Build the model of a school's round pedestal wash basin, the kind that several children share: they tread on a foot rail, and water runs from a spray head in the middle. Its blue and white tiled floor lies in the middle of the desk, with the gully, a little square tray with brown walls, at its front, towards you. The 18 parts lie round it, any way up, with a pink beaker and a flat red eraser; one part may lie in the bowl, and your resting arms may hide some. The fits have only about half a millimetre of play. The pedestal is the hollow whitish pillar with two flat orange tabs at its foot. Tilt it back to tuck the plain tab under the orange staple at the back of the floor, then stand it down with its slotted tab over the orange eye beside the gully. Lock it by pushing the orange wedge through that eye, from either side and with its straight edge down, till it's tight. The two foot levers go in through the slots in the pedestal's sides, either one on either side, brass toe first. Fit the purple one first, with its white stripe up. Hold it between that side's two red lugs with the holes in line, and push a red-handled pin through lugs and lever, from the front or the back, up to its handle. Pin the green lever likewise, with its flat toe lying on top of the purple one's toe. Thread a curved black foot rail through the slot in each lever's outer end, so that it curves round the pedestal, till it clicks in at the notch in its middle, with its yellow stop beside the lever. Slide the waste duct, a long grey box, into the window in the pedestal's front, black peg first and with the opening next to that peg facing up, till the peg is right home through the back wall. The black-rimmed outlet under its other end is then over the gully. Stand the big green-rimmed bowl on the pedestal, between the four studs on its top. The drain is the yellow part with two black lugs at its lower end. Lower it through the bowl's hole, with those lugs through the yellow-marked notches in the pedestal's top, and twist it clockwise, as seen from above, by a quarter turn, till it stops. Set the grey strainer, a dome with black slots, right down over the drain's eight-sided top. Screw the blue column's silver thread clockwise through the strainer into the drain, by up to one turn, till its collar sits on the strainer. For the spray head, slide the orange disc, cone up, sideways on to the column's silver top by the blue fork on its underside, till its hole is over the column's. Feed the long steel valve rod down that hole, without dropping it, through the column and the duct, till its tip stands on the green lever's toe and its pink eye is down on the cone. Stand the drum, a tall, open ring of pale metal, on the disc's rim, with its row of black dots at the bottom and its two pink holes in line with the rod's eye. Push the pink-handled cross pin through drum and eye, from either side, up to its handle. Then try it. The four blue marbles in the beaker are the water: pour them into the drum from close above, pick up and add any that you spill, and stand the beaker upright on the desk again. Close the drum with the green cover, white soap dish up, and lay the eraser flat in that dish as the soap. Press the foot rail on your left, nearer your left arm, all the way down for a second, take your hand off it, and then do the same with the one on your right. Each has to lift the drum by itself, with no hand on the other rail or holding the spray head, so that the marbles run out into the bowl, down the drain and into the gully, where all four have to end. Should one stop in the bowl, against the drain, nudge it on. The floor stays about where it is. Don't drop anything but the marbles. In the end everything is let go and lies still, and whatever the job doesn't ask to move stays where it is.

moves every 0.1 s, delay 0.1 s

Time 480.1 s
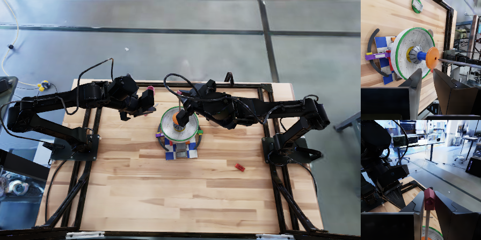C565 R500659349425526561563500578012 L477693348570568520570429496015

L501507492519500501540
L501506491519500500540
L501506490520500500540
L501506490520500500534
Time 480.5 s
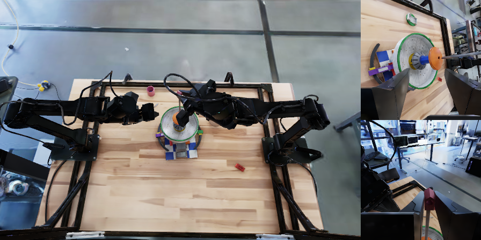C565 R500659349425526561563500578012 L477696344571560537570432476058

L502505490519500500522
L501505491518500500509
L501503492512501500500
L501504493510500500500
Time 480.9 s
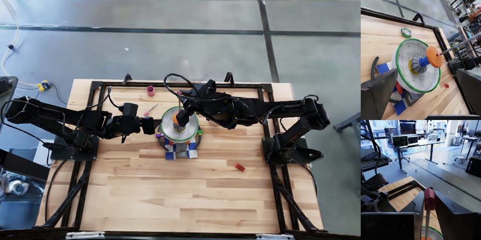C565 R500659349425526561563500578012 L477697340572549549569439460079

L502504494510500500500
L503505494511500500500
L502504496509500500500
L502504495507500501500
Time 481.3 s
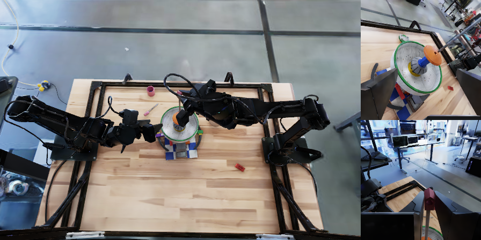C565 R500659349425526561563500578012 L479699338573542555568444452079

L502505496506500501500
L503504497505500501500
L503505497505500501500
L502503498504500501500
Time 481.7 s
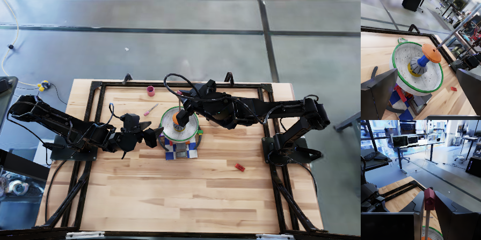C565 R500659349425526561563500578012 L480700336572538558569449448079

L501503499503500501500
L502503499503500501500
L503503499
L503503499503500500500
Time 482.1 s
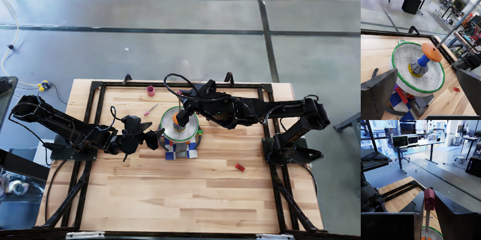C565 R500659349425526561563500578012 L480701336572536559569451446079

L503504498503500501500
L502504499503500501500
L503503500
L503504500502500501500
